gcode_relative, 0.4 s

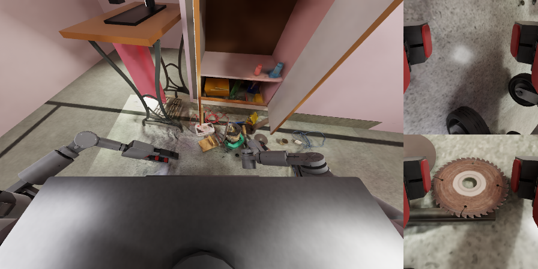R 552 -564 27, 31 -68 -66, -91 -41 0, 106. L 427 223 158, 6 -69 -73, -6 -73 68, 106. Base. Camera 139 1 931, 54 0 -84, 0 -100 0

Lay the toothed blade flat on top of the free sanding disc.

T1 G91 G1 X0.8 Y0.0 Z-1.0 A0.0 B0.0 C0.0 S98.9
